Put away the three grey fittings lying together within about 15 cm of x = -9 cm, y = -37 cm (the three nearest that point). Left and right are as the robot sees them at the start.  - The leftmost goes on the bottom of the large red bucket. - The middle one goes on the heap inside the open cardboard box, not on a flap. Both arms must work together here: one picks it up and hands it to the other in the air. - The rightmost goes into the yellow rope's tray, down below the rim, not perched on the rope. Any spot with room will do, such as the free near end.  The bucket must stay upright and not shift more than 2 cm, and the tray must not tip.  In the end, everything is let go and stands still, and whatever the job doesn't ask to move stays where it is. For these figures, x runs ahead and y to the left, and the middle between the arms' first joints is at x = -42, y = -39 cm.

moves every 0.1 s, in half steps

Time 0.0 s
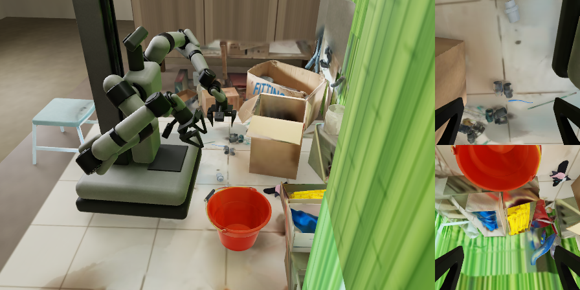C535 R489680512558581495509500600089e400677479 L505728615504600499401504511089e456643677

Re500500500
R504498498502502500500e502500500 L500502504
R510500495504504500500e506502497 L500502504
R515502493508508501500e508504497
R521500488510512501500e510504497
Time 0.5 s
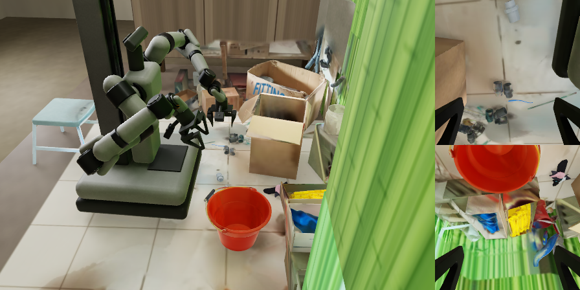C535 R491681511556583496512496599089e401677478 L505728615504600499401504511089e456643677

R523500486512512501500e512504497
R527502484514514501500e512506497
R532502481516518503500e516508497
R534502481518518502500e520508494
R536502481518518502500e520508496
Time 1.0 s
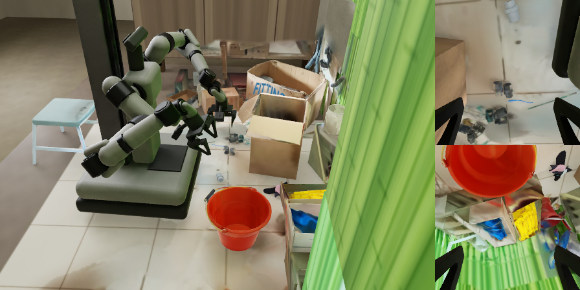C535 R497684508552585501525484596089e405679477 L505728615504600499401504511089e456643677

R540506480520520502500e522508496
R543508482520520504500e524508496
R545508486523520506500e528508495
R547510490521522506500e530506495
R547512492521522506500e530506495
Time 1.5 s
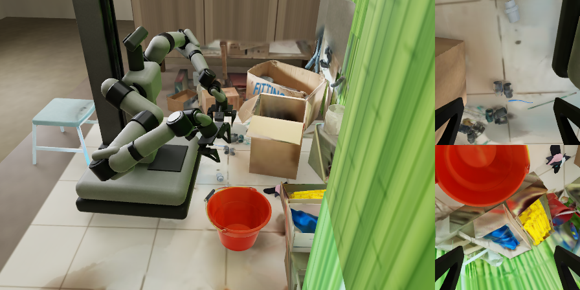C535 R508689506546588508543470585089e412681476 L505728615504600499401504511089e456643677

R546516498521520508500e532506497
R548518502521520508500e534506499
R547518508521518508500e536506499
R547520514521518508500e538504499
R546522520519516510500e538502501
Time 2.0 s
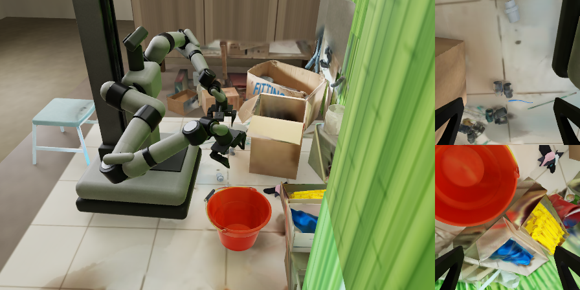C535 R518697509537591517559462571089e420682476 L505728615504600499401504511089e456643677

R543522528515516513500e542498500
R541522532513516513500e542496502
R538524539511512513500e541496504
R532526541509512513500e541494504
R528524546507510511500e539492507
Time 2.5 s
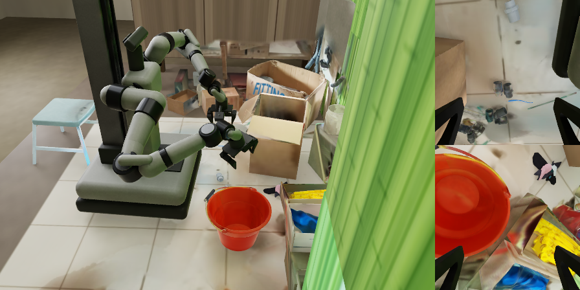C535 R525707520525594523572466561089e430682476 L505728615504600499401504511089e456643677

R525524550505510512500e539490507
R519526553503508512500e539488509
R513524555501506512500e539486509
R509522553499506510500e537484509
R505522552497506510500e535484511
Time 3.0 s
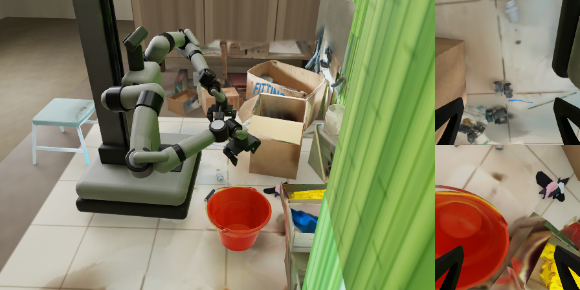C535 R526716534513597523579476557089e439679479 L505728615504600499401504511089e456643677

R498524548495506509500e533482511
R494524545493504509500e531480511
R490522541491502507500e529480511
R489520537490502505500e527480512
R487522533488502505500e525480510
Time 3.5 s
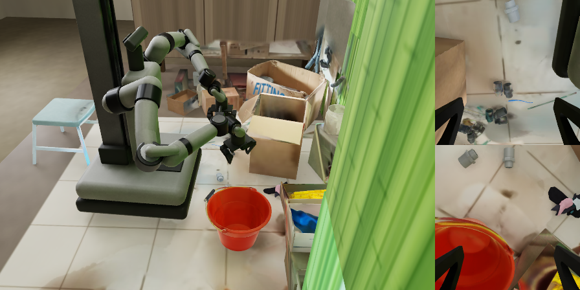C535 R521725546503599515581489557089e446675481 L505728615504600499401504511089e456643677

R486522527488502503500e523480510
R484518522488502501500e519480508
R486514517490502501500e517482509
R485514515490500501500e515482509
R489514511490500499500e515484509
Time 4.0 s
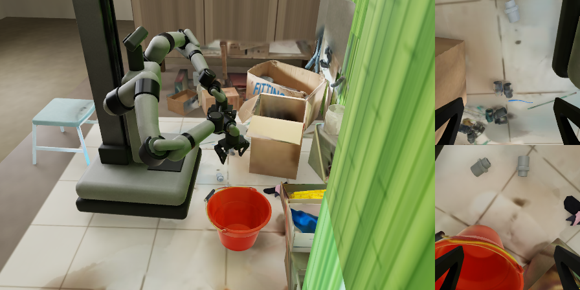C535 R514731552499600505581498558089e450670483 L505728615504600499401504511089e456643677

R491512507492502499500e513486507
R494508503492502499500e510488505
R498506500494502499500e509490505
R500504500496500498500e506492503
R502502500e504496502
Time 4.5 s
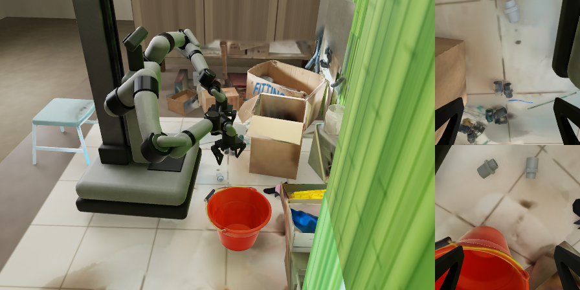C535 R511733553498600500581502558089e452668484 L505728615504600499401504511089e456643677

R506500499e502498502
R506500497
R506500497
R506500497
R506500497
R506500497
R504502498
hold
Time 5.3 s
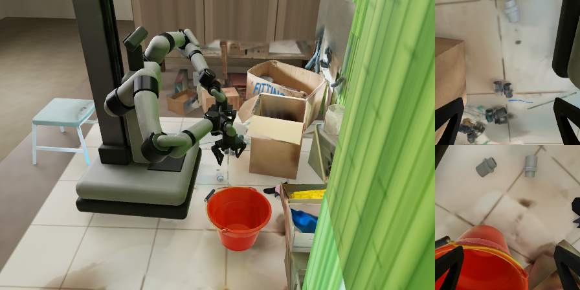C535 R512733553499600500581501558089e452668485 L505728615504600499401504511089e456643677

hold
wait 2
R501528512500502500471
R502554524500502500471
R499560530500502502485
R497562532e522520526
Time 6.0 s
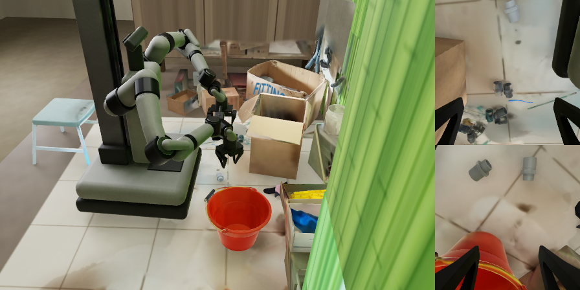C535 R512743556499600499582501557059e455674488 L505728615504600499401504511089e456643677

R501562534e525518530
R503554530
R505552534502502498500
R503562534
R493564533
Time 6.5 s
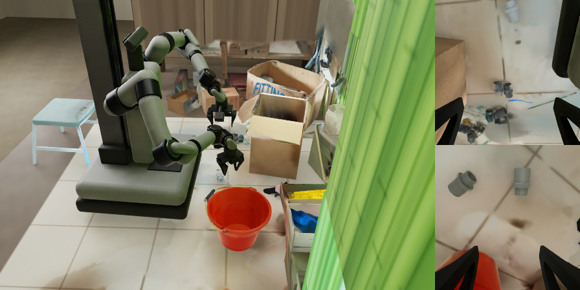C535 R514758562500600498583501555060e459681495 L505728615504600499401504511089e456643677

R495562533502502504500
R499558534
R497556532
R494534523
R498526518
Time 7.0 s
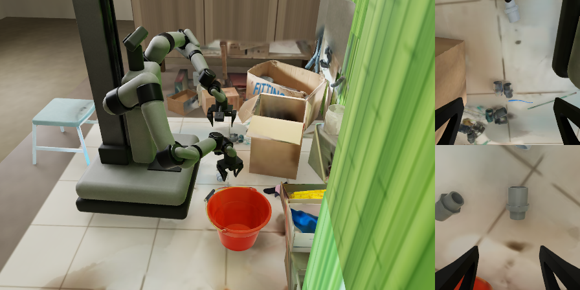C535 R514770568499600499584502554060e460689502 L505728615504600499401504511089e456643677

R500528518
R496530520
R494524519502500502500
R495518516
R497516512
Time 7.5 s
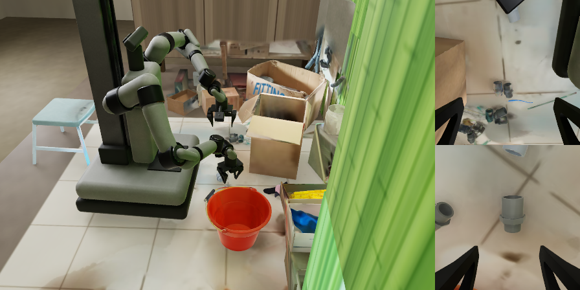C535 R514776571499600499585501553060e460692506 L505728615504600499401504511089e456643677

R497514510
R497512510
R497512510
R497512510
R497510508
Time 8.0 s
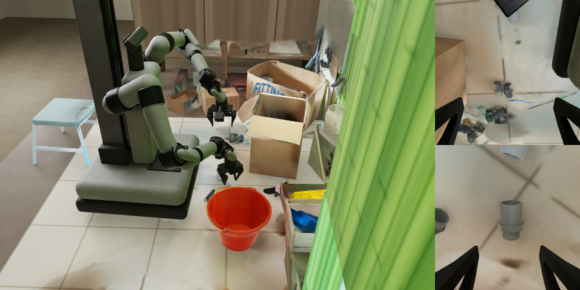C535 R514778572499600499585501553060e461694507 L505728615504600499401504511089e456643677

R499504508
R499502506
R499500506
R498500504
R498500504
R498500504
R498500504
R496502504
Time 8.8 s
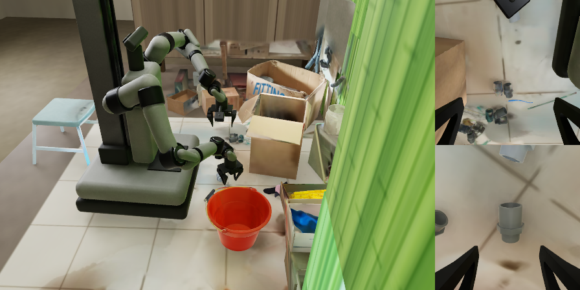C535 R514779572499600499584501554060e461694508 L505728615504600499401504511089e456643677

R496502504
hold
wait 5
R504522500
R504540498
R502542498
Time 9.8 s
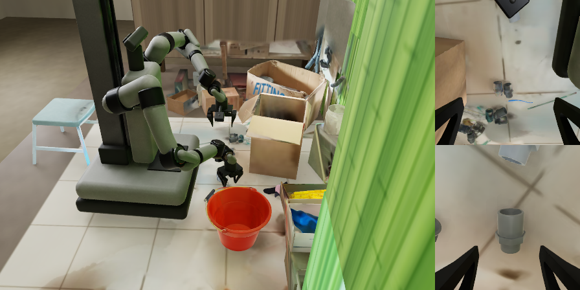C535 R514784572498600499584502554060e460696510 L505728615504600499401504511089e456643677

R502522500
R506514503
R508516501
R504520500
R500514500
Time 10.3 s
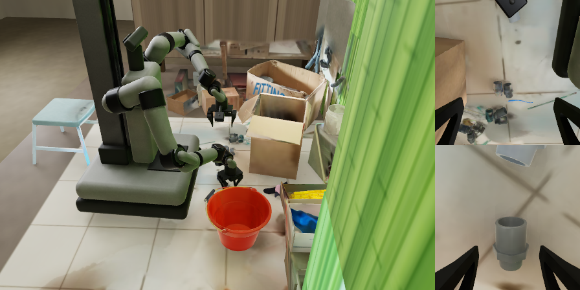C535 R514789572498600499584502554060e460698512 L505728615504600499401504511089e456643677

R502508502
R506508499
R504512498
R504512498
R502512500
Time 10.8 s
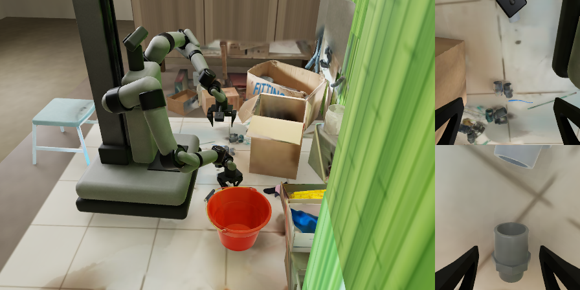C535 R514792572498600499584502554060e460699514 L505728615504600499401504511089e456643677

R504506502
R504502502500500498460
R504498500500500498460
R502498498500502500460
R502500498500502500466
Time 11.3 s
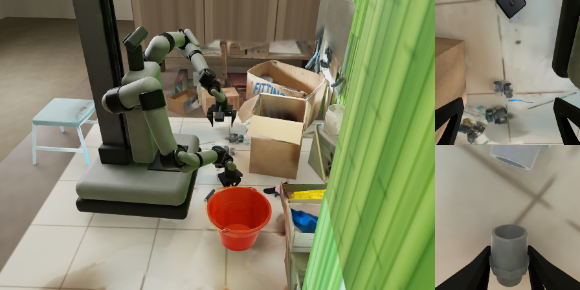C535 R514793573499600499584501555036e460700514 L505728615504600499401504511089e455643677

R502500498500502500466
R502498498500502500466
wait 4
R500470498 L499492492490502501483
R500440498 L499486484482502502483
R498422498 L503484486480502502492
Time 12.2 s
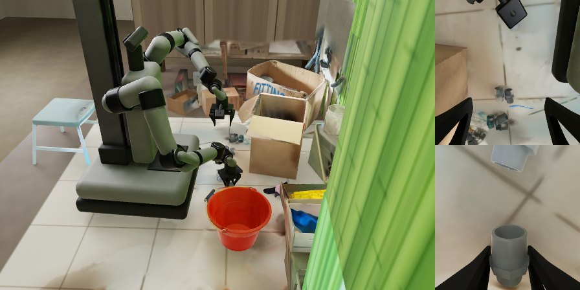C535 R515785574500600501584500554035e460698511 L505726613503600491401504512071e454641678

R499452494 L499492490486502501500e488476499
R493456493508488495490 L501488486482502502500e486470499
R485444493517480492490 L504478480474502500500
R491456495513482493490 L511478485482502498500
R497452492511484491490 L507484491482500500500
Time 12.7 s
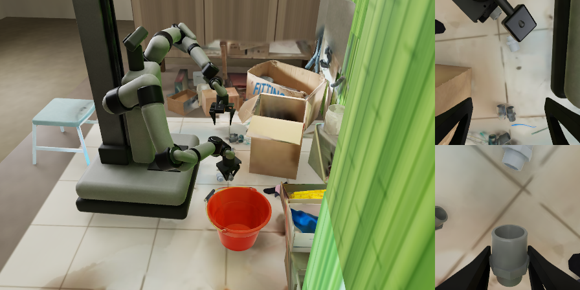C535 R513773573504599510578491562035e458691501 L505723608501596474401504514071e449637679

R490438499519478488490 L500482478472502505500
R494448499515484491490 L503484488480500502500e488478497
R499450490511486491490 L505486491482500500500e490478495
R492438497517478488490 L504476476474504500500
R494448501515484491490 L508478481480502498500
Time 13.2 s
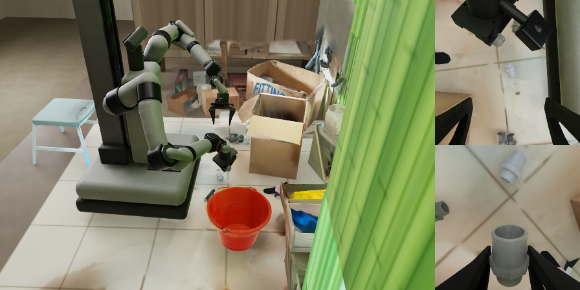C535 R511759574510596525565474572035e454682492 L504718603497589454401505516071e447634679

R499448494513486489490 L507482487482500500500
R492436499519478488490 L502482480474502502500
R492448501515484491490 L505484486480502502500
R501446494513486489490 L503486488480500502500
R488436501519478488490 L502480480472502503500
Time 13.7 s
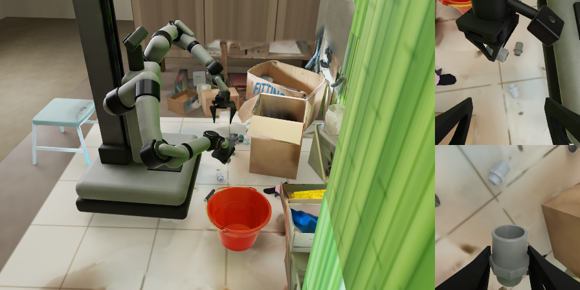C535 R509747575513590541551459576035e450675486 L505714598494578438402506517071e446634680

R492448501513484493490 L503484486480502502500
R498446496513486491490 L503486488482502504500
R488434503519478488490 L500478478472502503500
R494448499513484491490 L501486484480502502500
R498448496513484491490 L499488484480502504500
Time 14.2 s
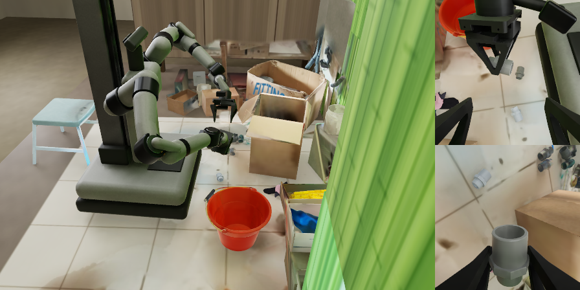C535 R507733575513583554535445576035e447667481 L505710594492565424402507517071e446636680

R486434503519478488490 L502478478472504503500
R492446501515484491490 L501484484480504502500
R494450501513486491490 L496488482482504504500
R490448501515484491490 L500480480478504504500
R490448501515484491490 L500482480478504502500
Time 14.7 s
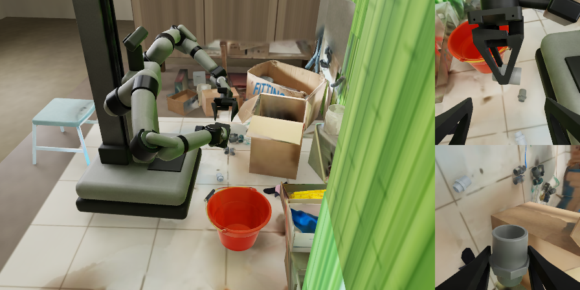C535 R505721575511573567519432571035e445662479 L506705590489549414402509518071e448639681

R496466500508490495490 L499492488488502501500
R494474503506492497490 L499492490490502501500
R494472501508490495490 L501488488488502501500
R496470500507492493490 L499490488488502501500
R498476498506494495490 L497492490490502501500
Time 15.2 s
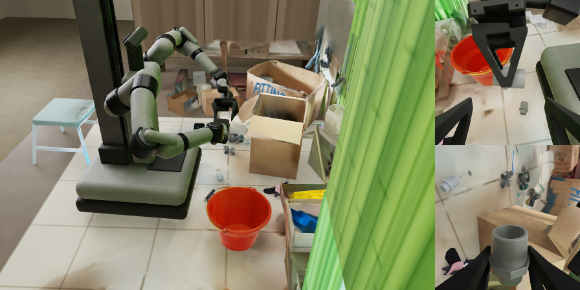C535 R504714575509569572512427568035e444660479 L505703587487541410402509518071e449642681

R494478501506492497490 L499494494492502501500
R496480500504494498490 L499494494494502501500
R500484500504496498490 L499494494494502501500
R498484498504496498490 L499492494494502501500
R498484498504496498490 L499492494494502501500
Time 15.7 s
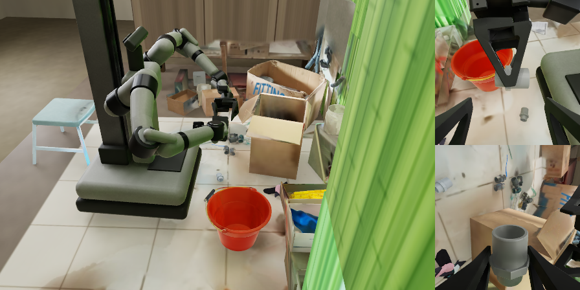C535 R503711576507566575507425565035e444659478 L505702586487537408402509518071e450643681

R500488498504496498490 L499494494494502501500
R500490500 L500496496
R502496498
L500496498
L500496498
L500496498
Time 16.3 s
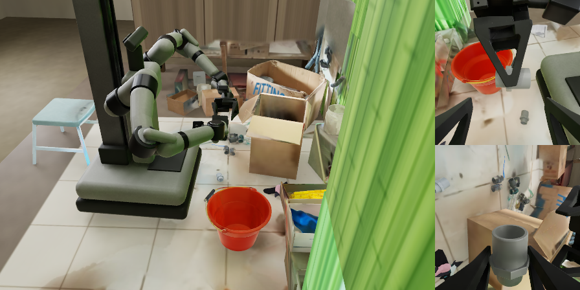C535 R503710576506565576506424564035e444659478 L505702586486535407402509518071e451644681

hold
hold
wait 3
L494512476
L488522459
L486526453
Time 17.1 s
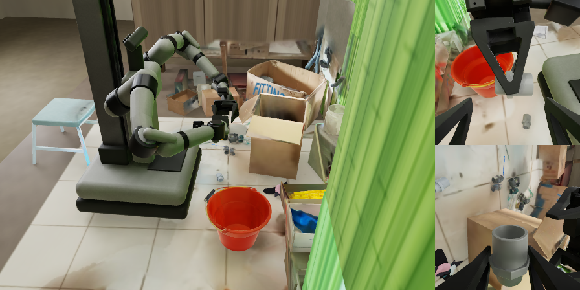C535 R503709576506565576506424564035e444659478 L505703581486534407402511519071e453647680

L487520467
L492516475
L494516476
L490516477
L490514483
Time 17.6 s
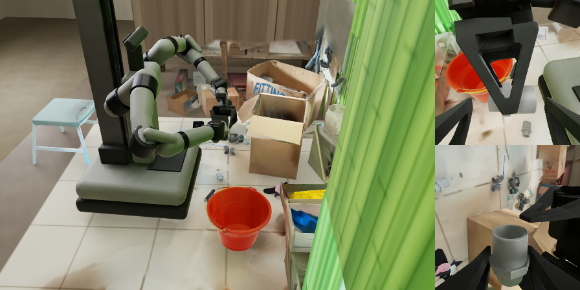C535 R504709576506565576506424564035e444659478 L503706575486534407402510519071e455650679

L495512486
L495510488
L495510486
L493512489
L493512489
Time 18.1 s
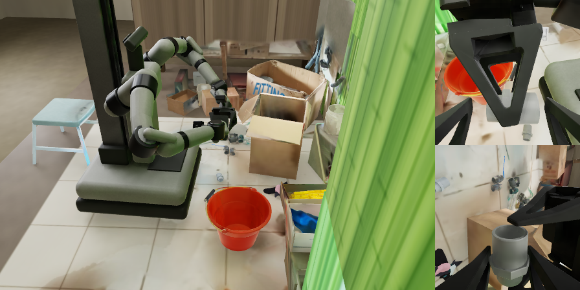C535 R504709576506565576506424564035e444659478 L503707572486534407402510519071e457652678

L493512489
L495508492502498502460
L496506496502498502460
L498506500502498502460
R496500502 L500506500502498500460
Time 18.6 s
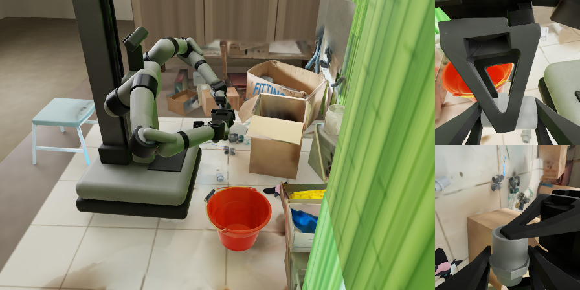C535 R504709575506565576506424564035e444658478 L502707571485534407402510519046e457653678

L500506502502498500460
L500506500502498500460
L500506500
L500506500
L500506502
L500506502
L500506502
L500506502
L500504502
L500504502
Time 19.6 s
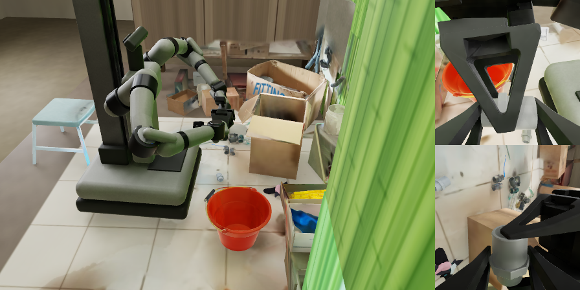C535 R504709575506565576506424565035e444658478 L502707571486534407402510519046e457653678

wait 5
R500500502500500500520
R500500500500500500520
R500500500500500500518
L500496498
L500496498
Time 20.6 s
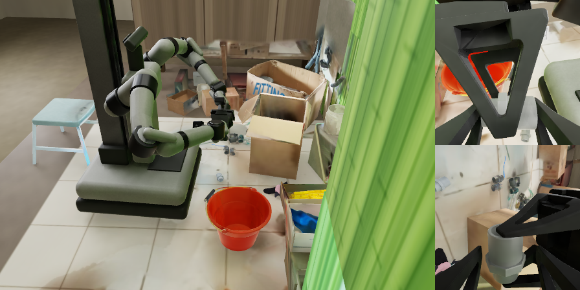C535 R503709575506565576505424565053e444658478 L502708571486535407402509518046e457652678

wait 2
R500488482494510505500 L508488527510492501490
R501474464489518509500 L513478555522482502490
R501482468488512505500 L512480547518484500490
R502496474488512505507 L522482544518484500490
R496502476487518509507 L527484550525480506490
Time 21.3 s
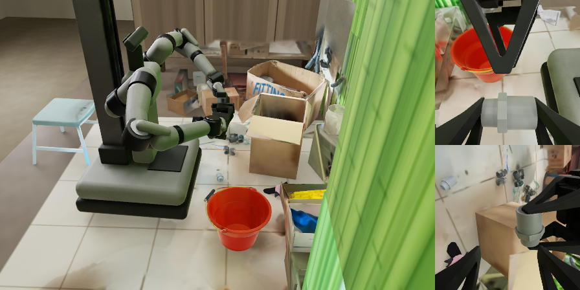C535 R503705571511569572517428567057e440651477 L505706581496549413400505507046e451642680

R494512482485520511505 L545474556528476503490
R499524490485520509500 L557474551528476501490
R496522496489512507500e500484504 L539480527516486499490
R494530505491512507500e507492507 L538480523516488499490
R509538509487518507500 L549484534524482502490
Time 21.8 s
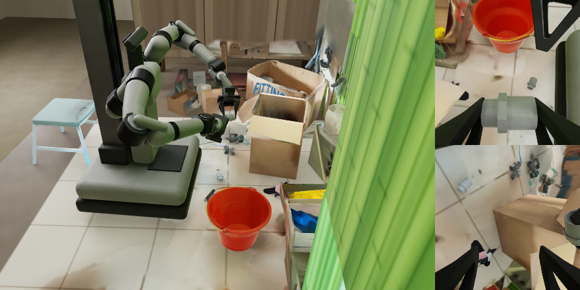C535 R503710570515576563534436569059e439647477 L515703592508567426400501490046e447634679

R507530509490512505500 L542478522516488499490
R495534514491508507500 L544476520516488499490
R497546516489514509500 L549484532522482504490
R491538515491510509500e519508510 L542480522516486499490
R491536517493510507500e521506512 L542476518516488497490
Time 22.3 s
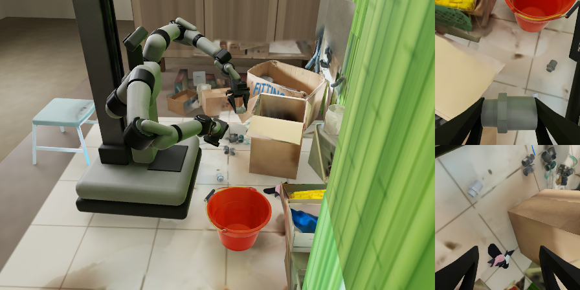C535 R501720574515582555546444569059e443652479 L526700600517579441403504477046e450631677

R509540513486516505500 L547484532522482504490
R509532507490512503500 L542480520514486501490
R497536512491510507500 L544476518514488499490
R501548512487516509500 L547484530522482502490
R493540515491510509500e526514518 L540480518516488499490
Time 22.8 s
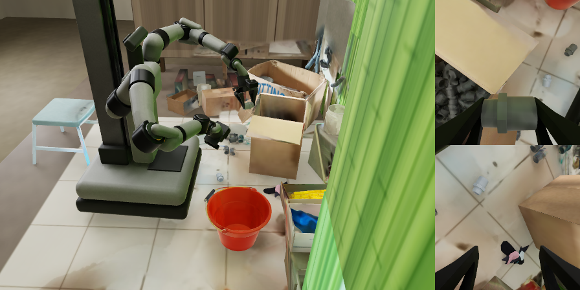C535 R502728578517587546557453567060e448657482 L536698609522588459407506463046e457631674

R495540512493510507500e528512520 L541476514516490499490
R507544509489518507500 L551482532524482502490
R507530511492512505500 L542480518516488501490
R495536516491510507500 L537480511514490501490
R499552512487518509500 L545486528522482504490
